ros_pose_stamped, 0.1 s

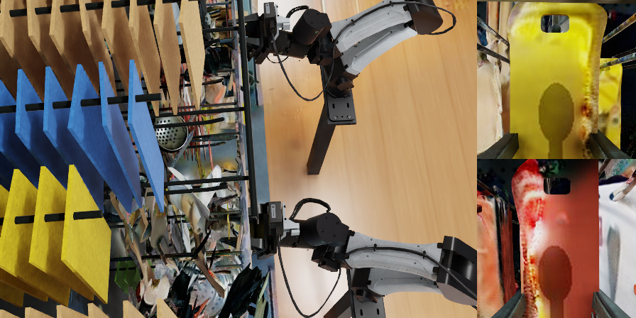R 304 -251 772, 93 0 37, 0 -100 -1, 43. L 331 213 796, 93 -2 37, -2 -100 1, 43. Camera 327 534 1895, -2 -39 -92, -100 6 0
right_pose: {position: {x: 0.3045, y: -0.2507, z: 0.7715}, orientation: {x: -0.560, y: 0.002, z: -0.829, w: 0.001}}
right_gripper: {position: 0.0431}
left_pose: {position: {x: 0.3311, y: 0.2129, z: 0.7961}, orientation: {x: 0.559, y: -0.001, z: 0.829, w: 0.014}}
left_gripper: {position: 0.0432}

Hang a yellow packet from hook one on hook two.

right_pose: {position: {x: 0.3046, y: -0.2507, z: 0.7716}, orientation: {x: -0.560, y: 0.002, z: -0.829, w: 0.000}}
right_gripper: {position: 0.0000}
left_pose: {position: {x: 0.3164, y: 0.2132, z: 0.7944}, orientation: {x: 0.562, y: 0.000, z: 0.827, w: 0.000}}
left_gripper: {position: 0.0000}
